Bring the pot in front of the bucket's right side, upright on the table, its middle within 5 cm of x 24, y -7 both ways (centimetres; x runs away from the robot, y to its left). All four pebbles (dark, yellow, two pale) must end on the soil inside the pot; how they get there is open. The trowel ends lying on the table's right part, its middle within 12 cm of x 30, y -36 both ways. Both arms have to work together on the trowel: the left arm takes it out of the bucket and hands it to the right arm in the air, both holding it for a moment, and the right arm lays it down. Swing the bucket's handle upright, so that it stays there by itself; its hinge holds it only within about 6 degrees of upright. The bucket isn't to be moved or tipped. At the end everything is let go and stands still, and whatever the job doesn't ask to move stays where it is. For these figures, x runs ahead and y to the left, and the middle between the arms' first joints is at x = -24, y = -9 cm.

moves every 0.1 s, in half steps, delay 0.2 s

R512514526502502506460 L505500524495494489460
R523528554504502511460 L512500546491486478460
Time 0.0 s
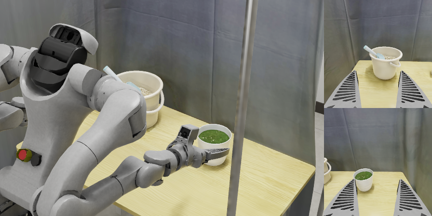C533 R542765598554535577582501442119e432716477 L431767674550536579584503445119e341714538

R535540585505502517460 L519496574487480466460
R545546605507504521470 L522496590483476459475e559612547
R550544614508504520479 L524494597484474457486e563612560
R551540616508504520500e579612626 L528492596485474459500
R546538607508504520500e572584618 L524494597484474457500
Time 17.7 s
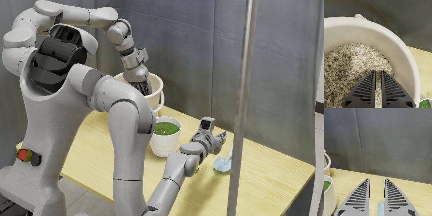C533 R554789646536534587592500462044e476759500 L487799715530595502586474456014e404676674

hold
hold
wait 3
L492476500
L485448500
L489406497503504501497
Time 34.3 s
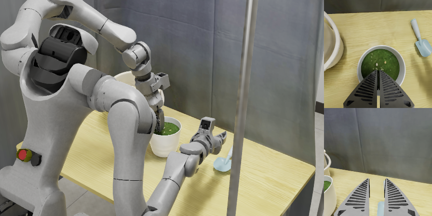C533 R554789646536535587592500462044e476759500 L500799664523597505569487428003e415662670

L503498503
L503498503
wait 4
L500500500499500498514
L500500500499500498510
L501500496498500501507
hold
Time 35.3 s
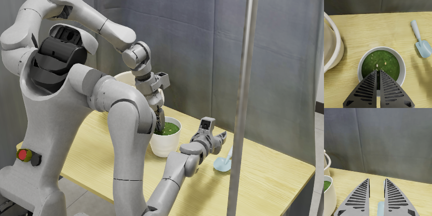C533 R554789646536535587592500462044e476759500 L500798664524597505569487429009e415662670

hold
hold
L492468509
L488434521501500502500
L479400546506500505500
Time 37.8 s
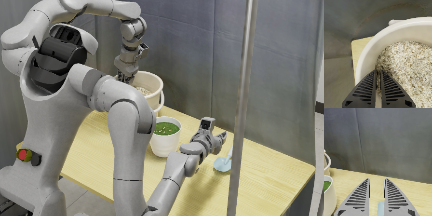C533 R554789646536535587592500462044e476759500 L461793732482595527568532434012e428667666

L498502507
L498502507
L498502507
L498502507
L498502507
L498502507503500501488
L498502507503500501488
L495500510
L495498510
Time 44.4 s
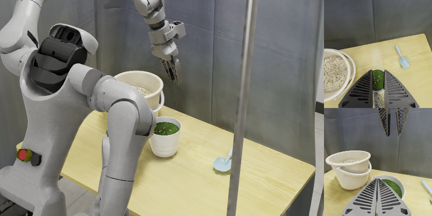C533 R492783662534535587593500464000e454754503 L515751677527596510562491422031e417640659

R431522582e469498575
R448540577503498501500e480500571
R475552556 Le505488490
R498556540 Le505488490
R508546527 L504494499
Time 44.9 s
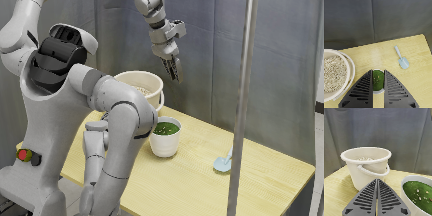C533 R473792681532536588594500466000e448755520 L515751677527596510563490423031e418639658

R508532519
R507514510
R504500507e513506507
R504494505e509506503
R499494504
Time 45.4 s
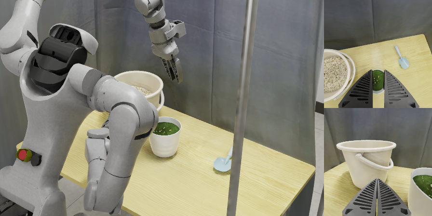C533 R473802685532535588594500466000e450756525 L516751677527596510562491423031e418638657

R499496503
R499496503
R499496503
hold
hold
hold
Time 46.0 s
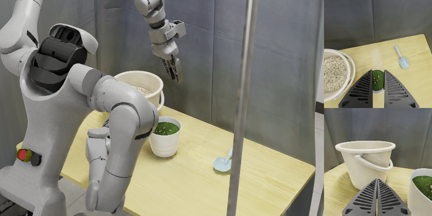C533 R474802686532535588594500465000e451757526 L516751677527596510563490423031e418638657

R507498515
R511496530500498500500
R522488531
R532486522
R541472510503496497500e534516500
R549464502505494496500e544518486
R558454497509490495500
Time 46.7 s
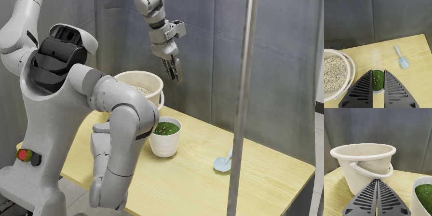C533 R478798691531534589594501467000e454758530 L515751677527596510563490423031e418638657

R556448497511486495500
R546440500509490495500
R535434506507494496500
R514432512504494499500
R500432515502496499500
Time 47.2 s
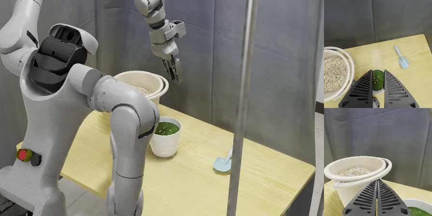C533 R489784692524525594597500475000e464762526 L515751677527596510563490423031e418638657

R485432519504496499500
R470432524506494498500
R462438526506496498500
R456444526504496499500e478492530
R451458526504496499500
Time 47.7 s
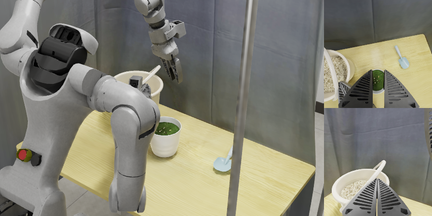C533 R485767697519521596598501480000e465762531 L515751677527596510563490423031e418638657

R449466526504494499500
R463480522
R474486517
R478496511499498498500
R484498509
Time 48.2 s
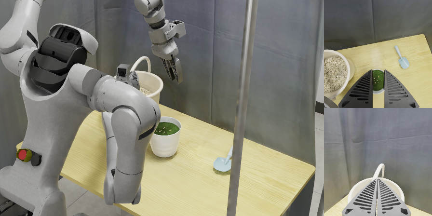C533 R473758703515517597599501484000e462761536 L515751677527596510563490423031e418638657

R494500506
hold
R510502486
R521504473
R523510472
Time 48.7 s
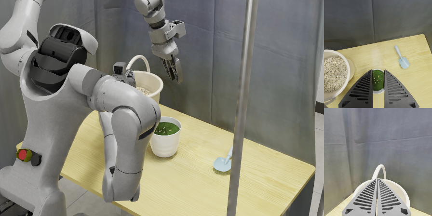C533 R470756704514517598599501485000e461760538 L515751677527596510563490423031e418638657

R522512476
R512512486
R506512492
R505510496
R505508496
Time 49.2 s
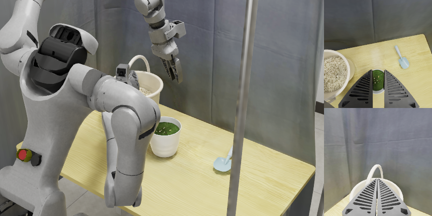C533 R473756700515516598599500485000e462761534 L515751677527596510563490423031e418638657

R505508496
R506508498
R504506499
hold
hold
hold
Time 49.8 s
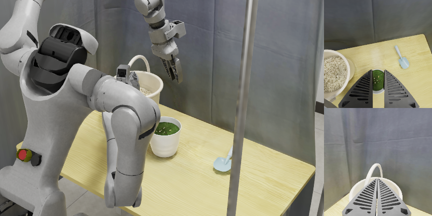C533 R474757699515517597599500485000e462761533 L515751677527596510563490423031e418638657

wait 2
R495500464500500500535
R493500429500500500535
R489506424498500501524
R491508436
R491506465
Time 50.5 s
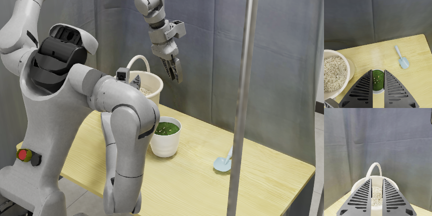C533 R474756691515517597599500485032e462761526 L515751677527596510563490423031e418638657

R494504487
R497498497
R497498499
hold
hold
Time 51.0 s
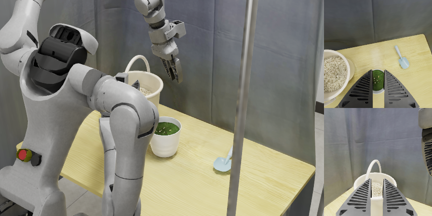C533 R473757685515518597599501485033e462761519 L515751677527596510563490423031e418638657

hold
hold
hold
hold
hold
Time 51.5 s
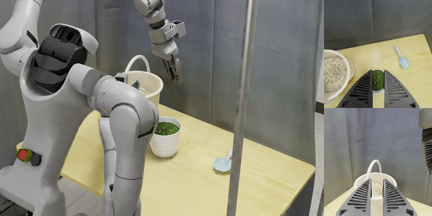C533 R473757684515518597599500485033e462761519 L515751677527596510563490423031e418638657

hold
hold
hold
hold
hold
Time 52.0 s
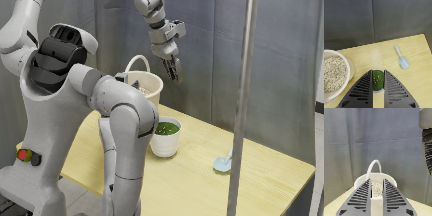C533 R473757685515518597599500485033e462761519 L515751677527596510563490423031e418638657

done
